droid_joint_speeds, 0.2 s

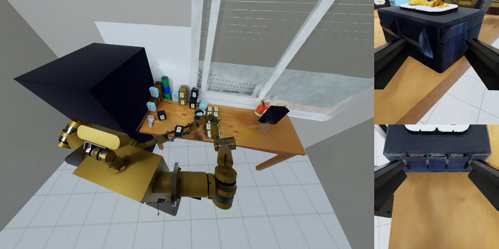R joints -42 72 73 -44 64 86 -86, 513 -80 38, -9 63 -77, 99 16 1, 75. L joints 61 75 2 -69 68 47 -120, 464 -5 19, 74 -64 -22, -65 -76 0, 69. Camera -88 -302 1031, 57 17 -80, 30 -95 0

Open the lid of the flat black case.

[0.28, 0.12, -0.29, -0.28, -0.39, 0.18, 0.59, 0.21, 0.00, 0.00, 0.00, 0.00, 0.00, 0.00, 0.00, 0.28]
